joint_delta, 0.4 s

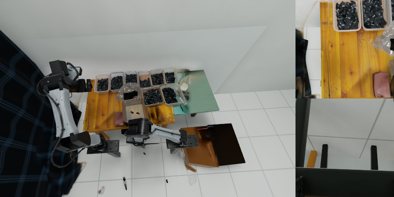R joints 82 151 55 12 34 -104, 136 23 264, 56 1 -83, -6 100 -3, 97. L joints 14 76 99 -83 5 12, 275 316 799, 51 3 -86, 2 -100 -3, 98. Camera -178 -47 1428, 49 -1 -87, -6 -100 -2

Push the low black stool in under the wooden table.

R500500503511502502501
